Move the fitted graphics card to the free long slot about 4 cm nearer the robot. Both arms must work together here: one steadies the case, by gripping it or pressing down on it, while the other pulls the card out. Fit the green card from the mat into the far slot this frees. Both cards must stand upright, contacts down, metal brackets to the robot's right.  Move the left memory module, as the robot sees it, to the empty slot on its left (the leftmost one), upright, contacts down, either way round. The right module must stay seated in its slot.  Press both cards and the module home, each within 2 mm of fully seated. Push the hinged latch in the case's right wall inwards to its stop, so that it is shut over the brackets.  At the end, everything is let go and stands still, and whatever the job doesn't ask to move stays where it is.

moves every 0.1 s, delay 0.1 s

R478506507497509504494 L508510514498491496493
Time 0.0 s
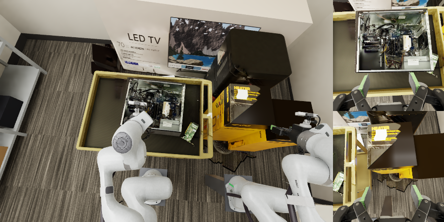C572 R654704297504587549600500491087e627661149 L470706309503587549600501493087e479661159

R457513514494518508494 L516519529497482493493
R437519521490525511489 L524528543496475490486
R428523525488528512495 L527534552494472489493
R426523528487529514490 L526537555493470488487
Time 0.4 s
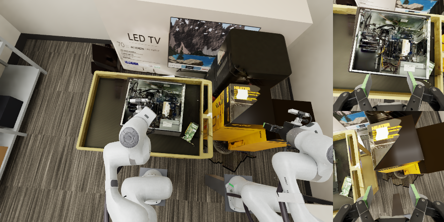C572 R643707300506589545596506474078e624658153 L475710314501588548599494509077e481656164

R427520530487530515495 L524534557493469488493
R428518530486530515489 L524530559493469487486
R428517531486530515494 L526528560494470487492
R428517531486530515489 L527527560494470487486
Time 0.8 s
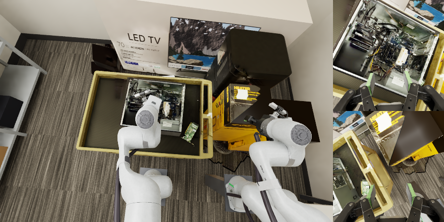C572 R620714306505594533583514446068e620649165 L482722328497591542591485540063e486643184

R429517532486531516495 L528528560495470486493
R429518532486531516490 L528528560495469486486
R429518532486531516494 L528528560495469486492
R427518531486531516489 L528528560495470486486
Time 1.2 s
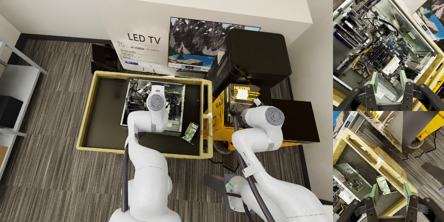C572 R599721313500598522561517422057e618641181 L490731342496593535572478566049e488636206

R426517531486531516494 L527528560495470487493
R425517531486531516489 L526529561495470488487
R424517532487531516495 L526530561496470488493
R424517533487530516490 L524531558496473489489
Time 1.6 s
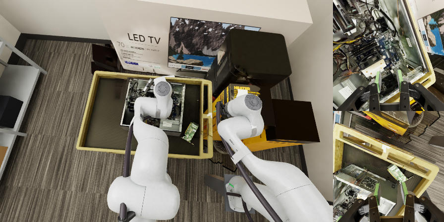C572 R580726319493599513536514408048e617637197 L498739354498595530548475584039e487635225

R424518533488529516495 L522533555497476490494
R430521530489525514492 L517535548497481492493
R436524528491521512500 L515537543498484493500
R444528524493516509500 L512539536499489495500
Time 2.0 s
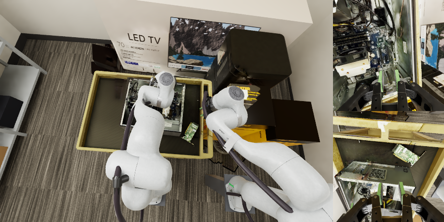C572 R556733326481598506503506400036e619636218 L505751369501597525520476595026e480640247

R448530520494512507500 L510540531500492497500
R452533515496507504500 L506541526501496499500
R454535512497504503500 L504542522
R456537510498502502500 L502542520
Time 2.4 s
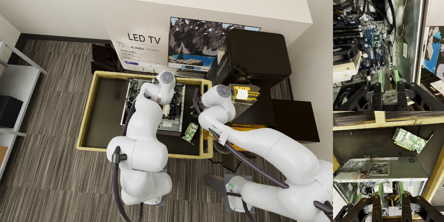C572 R543743331476597504491502400035e622640235 L508764375504597523511477597025e477646260

R458537510 L501542520
R470526509 L501529517
R480515509 L501515514
R490505509 L500503512
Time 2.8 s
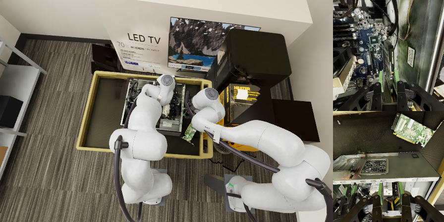C572 R533753331474597502491500400035e622644246 L508776378504597523511477597025e477651268

R496498508 L499496510502499502500
R497496507 L498494509502499502500
R497497505 L498495507502499502500
R497498503 L499497505
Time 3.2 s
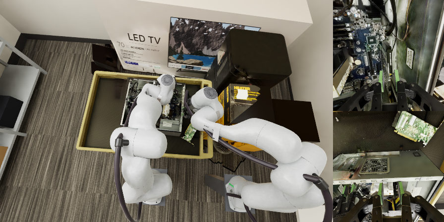C572 R531754333474596502490500400035e621646249 L508777380504597524510476597025e477653270

R498500501 L499499502
hold
R500502500
hold
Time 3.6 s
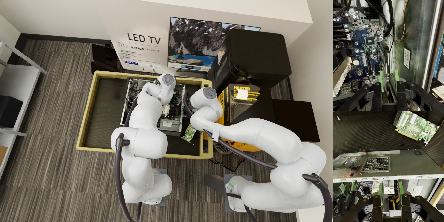C572 R531753333474597503490501401035e621646249 L508776381503597525510475596025e477653270

hold
hold
hold
hold
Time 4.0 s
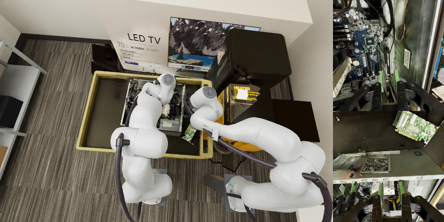C572 R531754333474597502490500401035e621646249 L508776381503597525510475596025e477653270

hold
R500504499 L500504500
R501509499 L500508500499500500500
R501514499 L500512500
R501517499 L501515501
R501520499 L501515502
R501520499500500501500 L502513503
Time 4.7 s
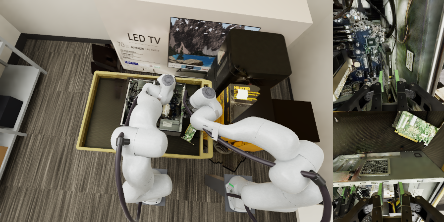C572 R531757333475597501490499400035e621647251 L507779380502597523510476597025e477653271

R501518498 L503509504
R501516498 L503506505
R502515497500500501500 L502505505
R502517497 L502504505
